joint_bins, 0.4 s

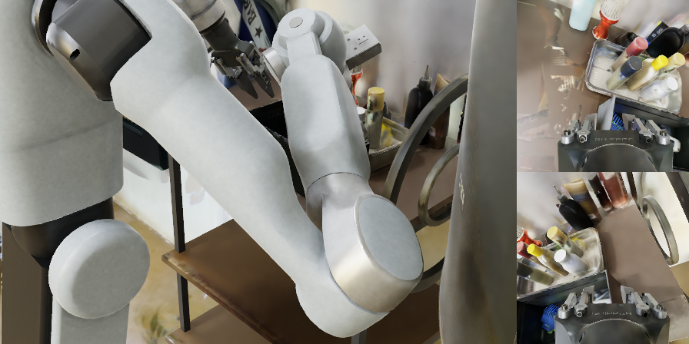R joints -38 40 -10 130 124 -18 75, 458 -136 465, 58 22 -78, -16 -91 -38, 41. L joints -12 -31 62 -126 -145 -2 -63, 455 103 465, 50 -22 -84, 17 -92 34, 41. Camera -340 -889 1056, 53 67 -52, 78 -62 0

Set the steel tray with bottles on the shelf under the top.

150 130 117 114 145 129 127 106 128 129 121 140 126 146 129 106
